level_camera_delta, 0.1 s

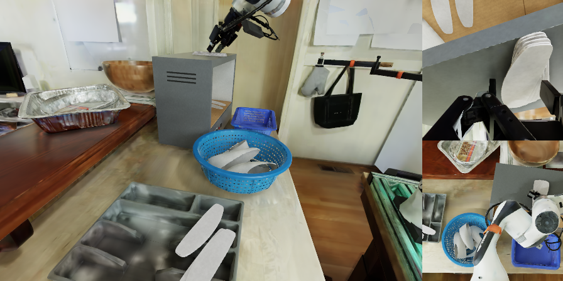R 13 40 927, -54 80 27, -58 -12 -80, 52. Camera 401, 2 44 90, 100 -4 0

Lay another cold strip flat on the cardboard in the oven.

R496501504502500502499
